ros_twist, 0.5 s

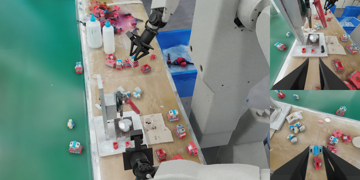R 327 -285 122, 58 19 -79, 29 -96 -1, 37. L 414 218 105, 2 -87 -49, -100 -2 0, 29. Camera 523 835 1027, -13 -70 -71, -98 18 0

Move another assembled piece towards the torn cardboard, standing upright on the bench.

right_twist: {linear: {x: -0.091, y: 0.111, z: -0.004}, angular: {x: -0.01, y: -0.02, z: 0.05}}
right_gripper: {position: 0.031}
left_twist: {linear: {x: 0.000, y: 0.000, z: 0.000}, angular: {x: 0.00, y: 0.00, z: 0.00}}
left_gripper: {position: 0.029}
